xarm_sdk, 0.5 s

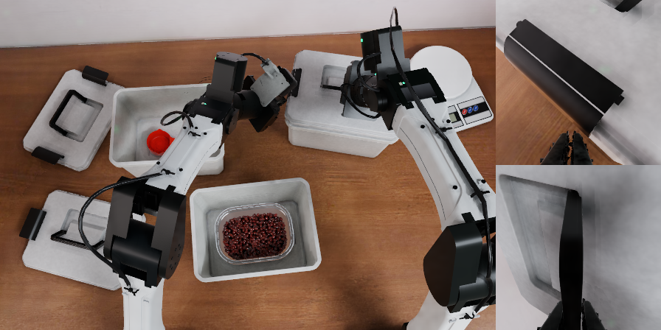R 495 -155 176, 52 15 -84, -85 19 -49, 7. L 510 -25 114, 38 -69 -61, -87 -49 0, 0. Camera 82 26 913, 33 3 -94, -3 -100 -4
right.set_servo_cartesian([494.9, -154.5, 175.7, -149.7, 12.9, -94.8])
right.set_gripper_position(65)
left.set_servo_cartesian([510.0, -24.9, 114.0, 179.6, -52.5, -60.5])
left.set_gripper_position(0)

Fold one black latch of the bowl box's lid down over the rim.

right.set_servo_cartesian([495.8, -157.7, 174.8, -150.2, 13.0, -93.7])
right.set_gripper_position(0)
left.set_servo_cartesian([526.2, -9.7, 139.2, 184.5, -53.8, -62.7])
